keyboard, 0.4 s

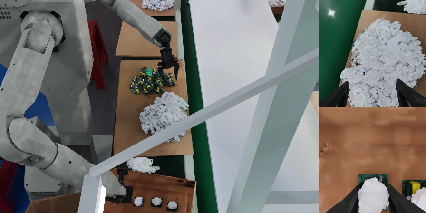R -155 1353 778, 5 90 44, 99 0 -12, 36. L 53 1223 1370, 14 61 -78, -98 0 -17, 62. Camera 1386, 0 72 69, 100 0 0

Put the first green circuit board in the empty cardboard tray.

R> a1 f9 i1 e1 z19
